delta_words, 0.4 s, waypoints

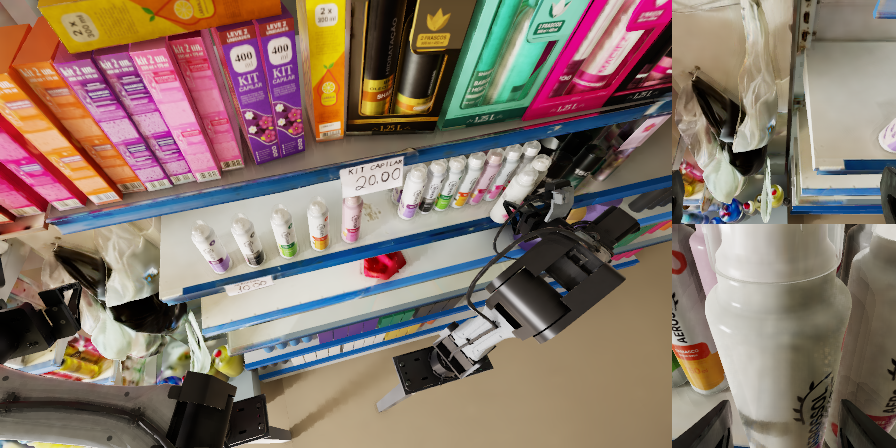R 424 623 465, -35 25 90, 93 2 36, 52. L -426 453 169, -21 56 80, 96 -1 26, 98. Camera 707, 0 84 54, 100 0 0

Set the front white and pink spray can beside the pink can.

R down 1 away 3 tipnear 1 open 1 L right 0
